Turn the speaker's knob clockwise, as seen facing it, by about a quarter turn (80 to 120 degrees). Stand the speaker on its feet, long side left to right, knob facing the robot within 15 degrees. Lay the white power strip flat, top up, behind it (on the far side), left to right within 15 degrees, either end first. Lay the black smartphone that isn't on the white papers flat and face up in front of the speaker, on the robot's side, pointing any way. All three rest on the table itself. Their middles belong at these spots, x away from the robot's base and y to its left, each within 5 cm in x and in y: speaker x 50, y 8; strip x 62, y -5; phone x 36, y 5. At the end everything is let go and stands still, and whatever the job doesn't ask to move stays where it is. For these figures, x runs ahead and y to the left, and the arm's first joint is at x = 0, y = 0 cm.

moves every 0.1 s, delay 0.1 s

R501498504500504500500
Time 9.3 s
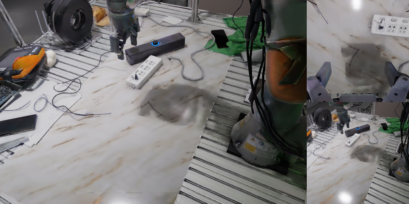C548 R472631427498600500456499410088e559507386

R502496507500509500500
R504496516500519500500
R505498524500528500500
R508514533500537499500
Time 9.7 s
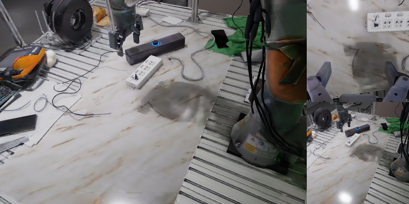C548 R473629432498600500434499425088e557507387

R510529538500544499500
R512543540499546499500
R513548539499546499500
R515551540499547498500
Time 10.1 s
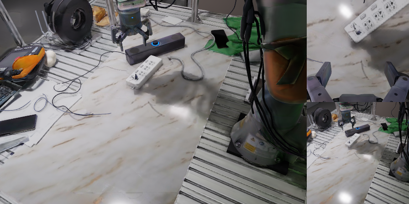C548 R477646450498600501400498493088e549512393

R514551539499546498500
R512551535499539499500
R511551530499533499500
R509549521499523498500
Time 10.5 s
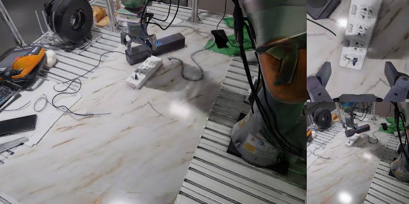C548 R480663461499600500410499543088e539519399

R507547514500514499500
R504535506500506499500
R505523500
R501510500
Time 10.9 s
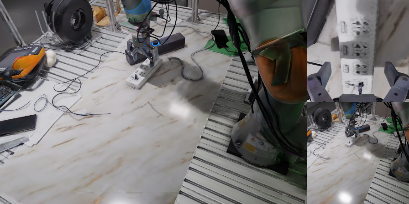C548 R482677465501600500415500553088e533525404

R500503500
hold
hold
R500505500
R500508500
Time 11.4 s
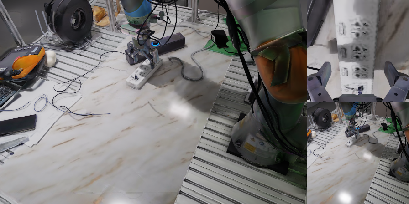C548 R482678465500600500415500553088e531527405

R500517499
R500523498
R502521497
R502514498
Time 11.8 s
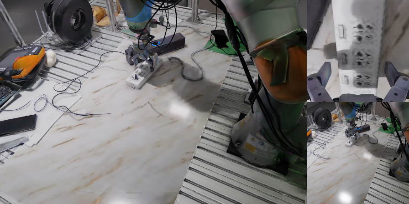C548 R482686465500600500415500553088e530529407

R500507499499500500461
R500504499499500501461
R499502500500500501463
R500501499500500500478
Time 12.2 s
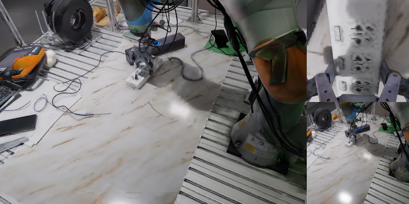C548 R482687465500600500415500553072e529530408

R500501499500500500478
R500501499500500500478
R500497499
R500493499
R500481499
R500472500
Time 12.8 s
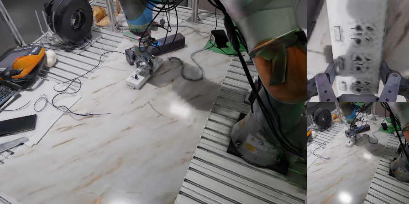C548 R482684464500600499415501553072e530529407

R499479502
R498491503
R500498501
R500498501
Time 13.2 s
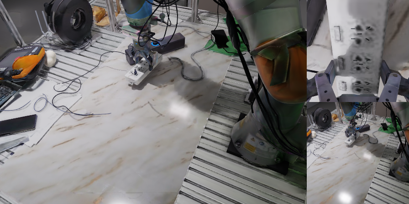C548 R482679465500600500415500553072e532526404

R500498501
R500498501
R500499501
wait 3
R498495492
R496491484
R487485469500497500490
R481481459500496500490
R464488462500495500490
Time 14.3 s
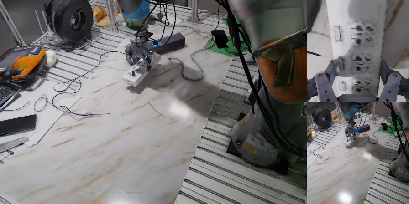C548 R478674455500600500415500552072e531525400

R452496470500494500490
R448513488500494500490
R451526501500495500490
R468534506
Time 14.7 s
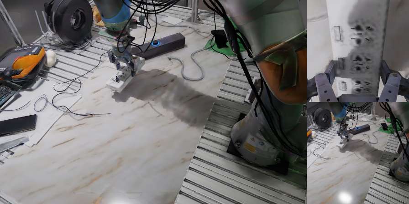C548 R459676450500600501411499546072e525529397

R481536502
R492525500
R497515498
R499507499499500500517
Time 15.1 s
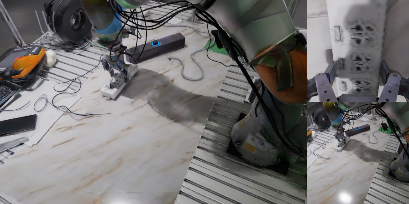C548 R454685451500600501411500545072e518537400

R499504498499500500517
R499502498499500500517
R500502498499500500508
R500503498
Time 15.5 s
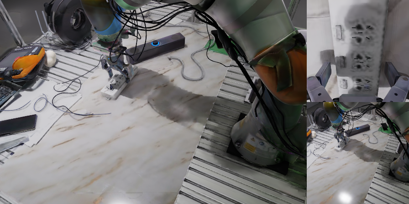C548 R454686451500600501411500545088e517537400

R500503497
R500501498
hold
hold
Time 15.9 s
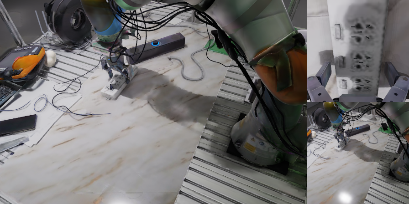C548 R454686450500600500411501545088e518537400

hold
R500493500
R500485500
R502467506501497500500
R506453512501494501500
R513445525501489501500
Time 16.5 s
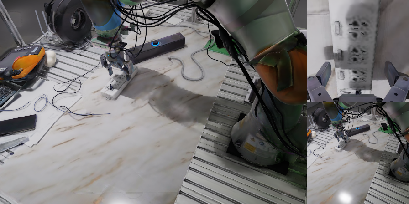C548 R455676450501600499408501540088e522533400

R521444535501484501500
R529454546501479502500
R535462553501475501500
R541478557501474500469
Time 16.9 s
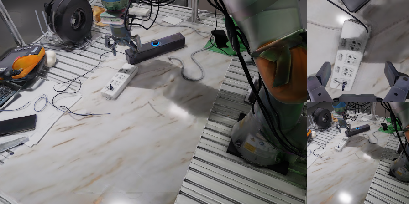C548 R467658467501600499400501508088e532527406

R539490557501473501469
R542498555500474500467
R543500555500474500484
R539507551500476500500
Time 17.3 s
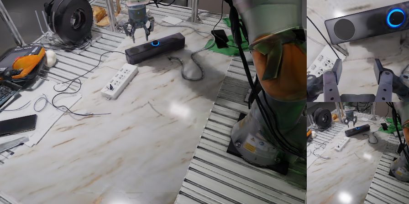C548 R483655489500600500406500465053e541527417

R535512546500479500500
R526521533500485500500
R520526524500490500500
R511522512499494499500
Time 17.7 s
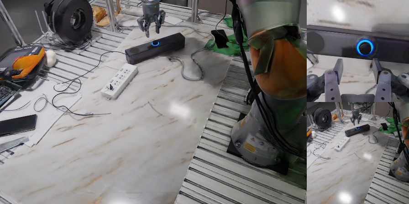C548 R493662503500600500418500442053e545531426

R505515506
R501507502
R501502501
hold
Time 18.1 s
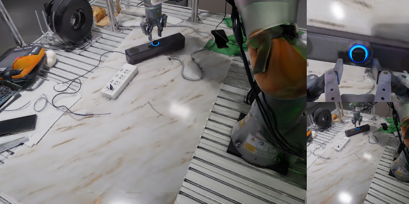C548 R494666504500600499419500441053e545534429

hold
R501503502
R500506501
R501512500
R501516500
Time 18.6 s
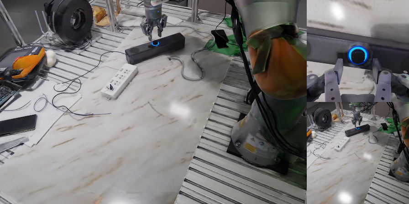C548 R494669505500600500419500441053e545535430

R501514499
R501510499
R501506500501500500461
R501504500500500500461
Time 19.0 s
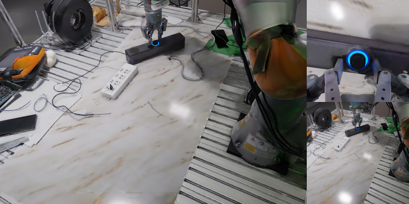C548 R494672505500600500419500441050e544536431

R501501499500500500463
R500500500500500500480
R500500500500511500487
R500500500500521500487
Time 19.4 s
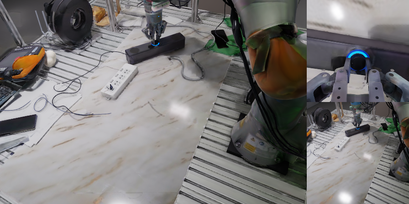C548 R495673505500600500413500451027e543536430

R500500500500539500487
R500500500500555500490
R501501501500559499490
R501501501500559499490
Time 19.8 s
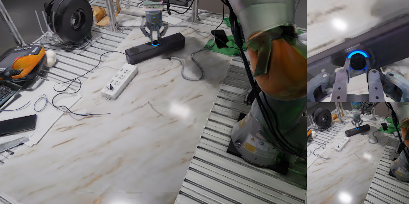C548 R494672505499600500402500519027e539537427

R502501501500558499490
R502501501500558499490
R502501500501543499490
R502501500501527499490
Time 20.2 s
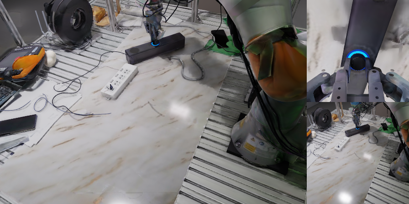C548 R494672505500600500446500584027e533538424

R502501500500515500540
R502501500500507500540
R502501500499503500540
R501500500499501501540
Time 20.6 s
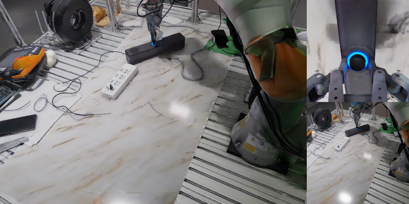C548 R495673504500600500459500591059e533538424

R500497501497500507535
R499494500494500513522
R503492502492501519510
R504493502490500523500
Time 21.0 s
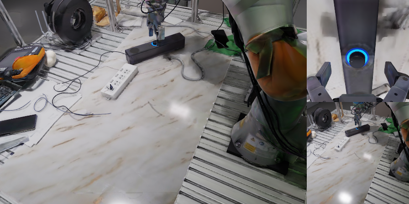C548 R493671504483598492457500590088e541538429

R506496502488501525500
R506498503488501525500
R506502502488501523500
R505502502489501521500
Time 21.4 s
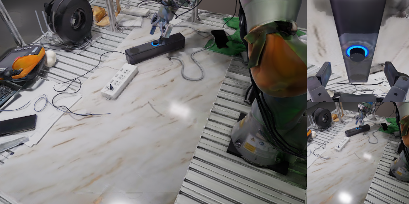C548 R494669504450583476456499590088e558541442

R504503503492501515500
R503503502494501510500
R500501501497500505500
hold
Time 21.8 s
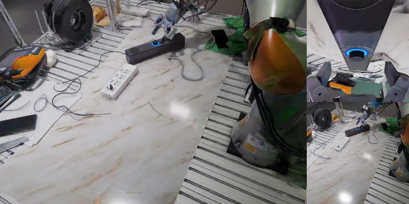C548 R495670504438572470457500590088e567548451

hold
hold
hold
R499503500
R499507500
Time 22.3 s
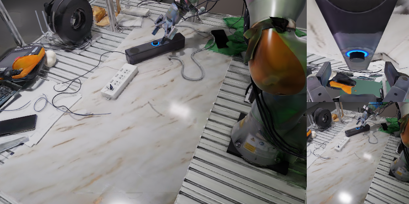C548 R495671504438572470456500590088e568549452

R499514500
R499520500
R500517499
R500512500
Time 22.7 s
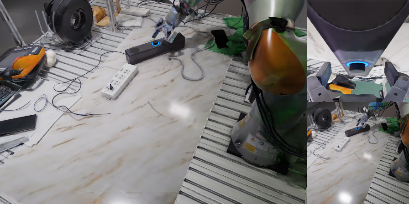C548 R494677504438572470456500590088e567552453

R500506501500499500460
R500504501500499500460
R500502500500500500460
R500501499500500500470
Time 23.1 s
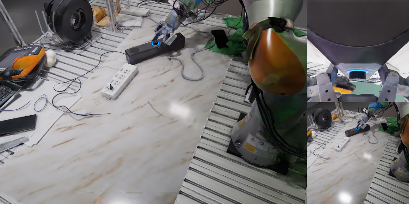C548 R494678504438572469456500590060e567553454

R500501500500500500478
R500501500500500500478
R500497500500500500478
R500493500
R500481500
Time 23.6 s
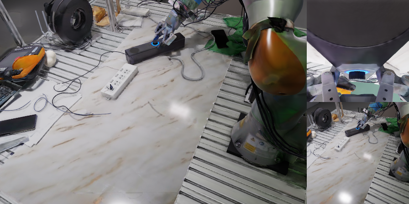C548 R494677504438572469456500590060e567552453

R500472500
R500480501
R501492501
hold
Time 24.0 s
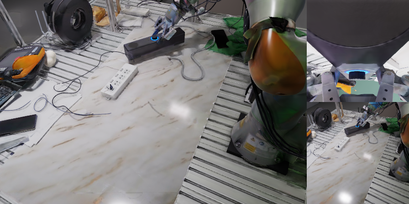C548 R494670504437572469456500590060e568549452

hold
hold
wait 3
R500491500
R500482500
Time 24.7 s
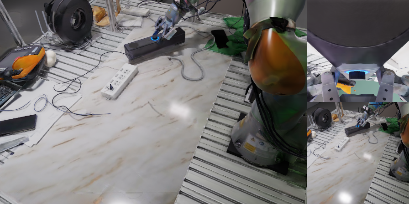C548 R494669504438572469456501590060e568547450

R497468494503498501490
R495458487505497502490
R488466472508493505490
R483479460511490507490
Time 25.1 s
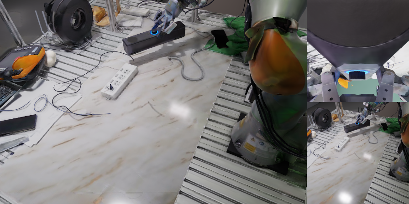C548 R493657499437572471451492587060e569538444

R478491442512488509490
R475494433514486511490
R474495428514485512490
R475495429513485512490
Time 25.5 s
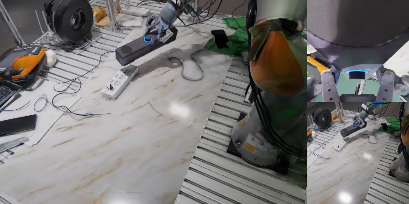C548 R484655475432568472437467571060e572526433

R476496429512485513490
R476497429512485514490
R477498429510486515490
R477499429509486515490
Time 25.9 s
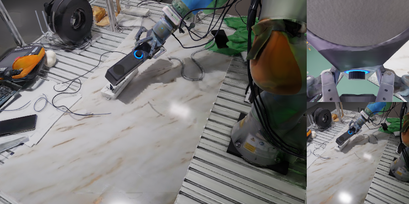C548 R474654447426559469434441546060e576522428

R478504430508486515490
R478507430507485516490
R482522440504488514490
R485535451502490511490
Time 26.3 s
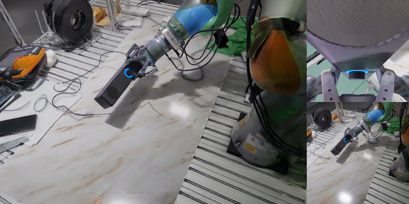C548 R465657422421547460442422523060e577528435

R491542467499494506490
R493542479498497503490
R495532491
R498521496
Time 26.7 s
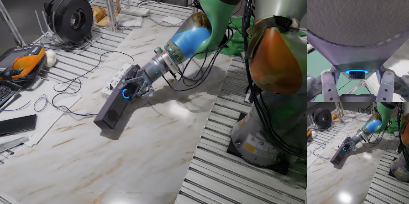C548 R463673412421542455446418519060e574542448

R499512500
R499507501
R499503500
hold
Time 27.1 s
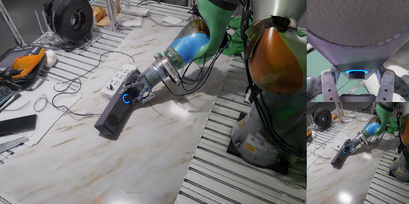C548 R463676412421542455446418520060e573546451

hold
hold
R500500501500500501515
R501500501500500501515
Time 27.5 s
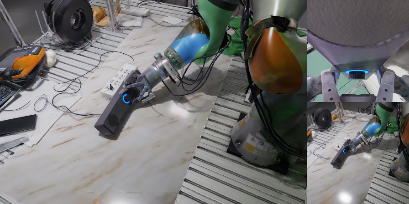C548 R463676412421542455446418520060e573547451

R501500502500500500515
R500500501500500500507
R505500503
R510500505
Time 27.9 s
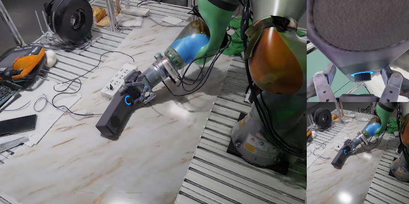C548 R463676412421541455446418520075e574547451

R518501510
R523501512
R521502511
R516501509
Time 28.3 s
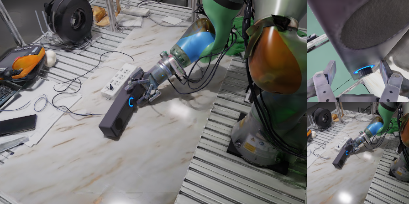C548 R470676416421541455447418520075e577545451

R513496509500501498500
R512492511501501497500
R520486522502500495500
R528482533502501493500
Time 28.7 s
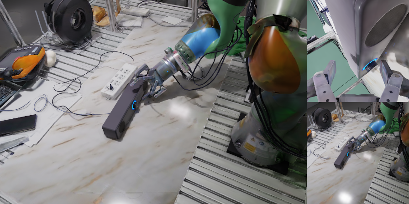C548 R476673420422544455443421521075e579540447

R537488550504502490513
R544494556504501488513
R547498560505501488512
R546500560505501488500
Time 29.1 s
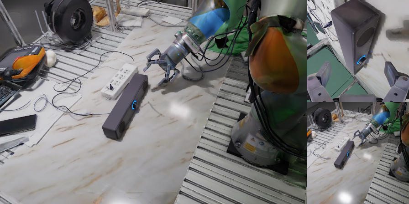C548 R493670439430557457431430520088e580530439

R547501559505501487500
R546500559506501487500
R546500559506500487500
R546500558506500487500
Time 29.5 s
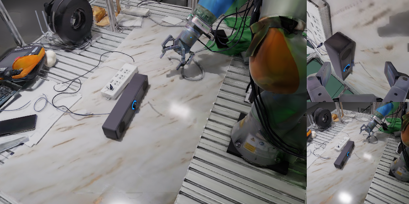C548 R512670462442572461419443517088e579528436

R546500558507500488500
R547501557507499488500
R548501557507499487500
R547502557507499487500
